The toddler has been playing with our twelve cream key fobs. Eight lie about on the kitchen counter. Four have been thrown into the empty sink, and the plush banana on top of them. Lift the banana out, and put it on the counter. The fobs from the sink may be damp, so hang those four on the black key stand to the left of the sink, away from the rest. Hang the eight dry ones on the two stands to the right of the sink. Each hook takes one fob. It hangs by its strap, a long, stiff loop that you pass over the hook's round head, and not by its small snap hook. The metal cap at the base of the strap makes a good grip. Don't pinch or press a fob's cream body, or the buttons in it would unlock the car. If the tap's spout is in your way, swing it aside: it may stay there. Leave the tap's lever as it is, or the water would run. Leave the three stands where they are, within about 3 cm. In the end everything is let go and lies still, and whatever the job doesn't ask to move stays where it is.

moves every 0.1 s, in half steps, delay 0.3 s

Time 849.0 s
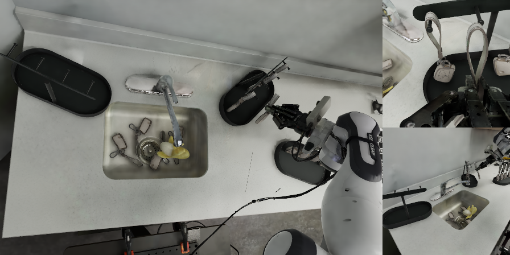C567 R643681307445564554576512564010e596592197

R495502530506500509490
R497502528506500509490
R497502528506500509490
R497502528507498507490
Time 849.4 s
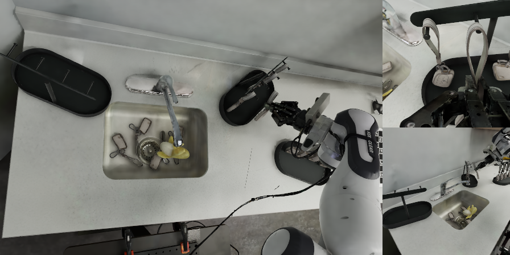C567 R642681309445564554576512564010e596593197

R497502528507498507490
R498500524506498506490
R501496518504498504490
R504490513e516510496
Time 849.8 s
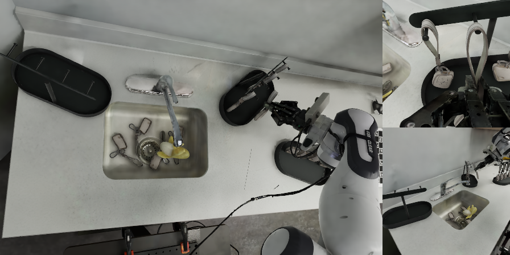C567 R642681309444563554576513563010e596594198

R506488506
R507488499
R506496492
R499502490
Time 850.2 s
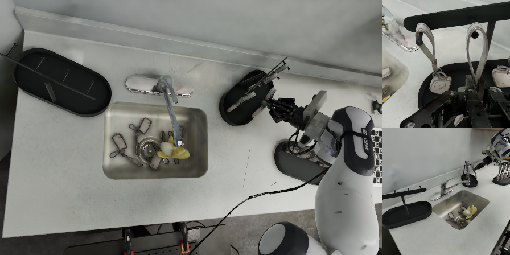C567 R641682313442560555576513564010e598597199

R493504493
R492504497
R494502497
hold
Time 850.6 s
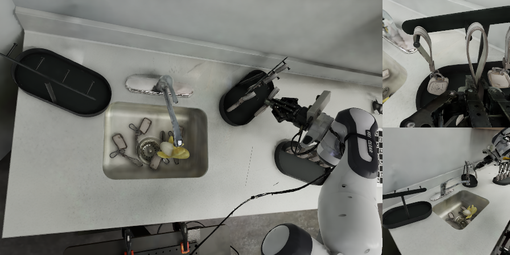C567 R642680313442559556576513564010e599598198

hold
hold
hold
hold
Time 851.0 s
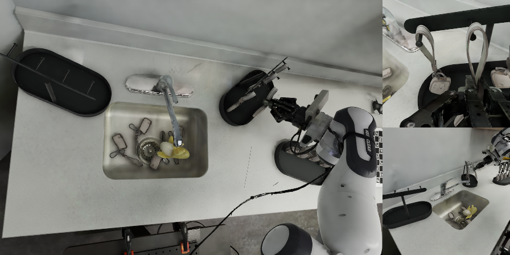C567 R641681312442560555575513565010e599598198

hold
hold
hold
hold
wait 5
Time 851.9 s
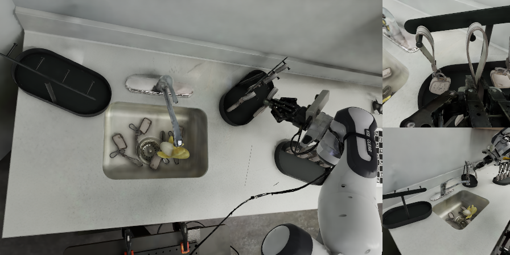C567 R642681312442560555575513565010e599597198

hold
hold
hold
R496502507
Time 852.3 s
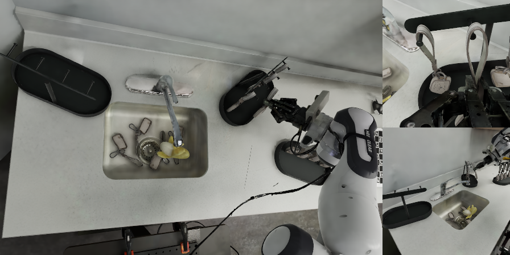C567 R642681312442560555575514564010e599597198

R491504511
R488506514
R486508517
R491508514
R494506511
R498504507
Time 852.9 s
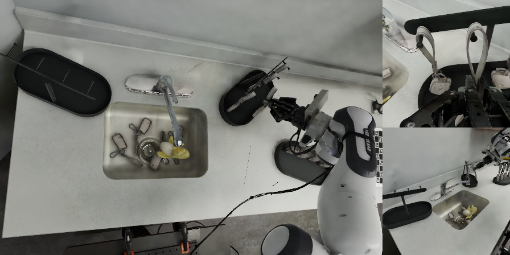C567 R641681313442561555575513564010e598597198

R501504507
R501504507
R501504507
R500504508
